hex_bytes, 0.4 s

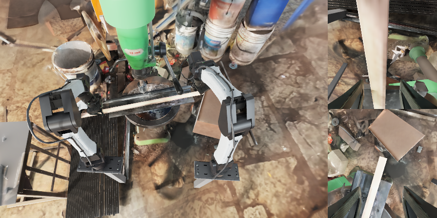R 197 763 559, 25 90 35, 51 19 -84, 55. L -344 870 473, 17 98 3, -22 0 98, 50. Camera 901, 0 88 48, 100 0 0

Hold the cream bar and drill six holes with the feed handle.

7DA8F1591B6E6EB4CF6FC80D7F884A8008008007E7
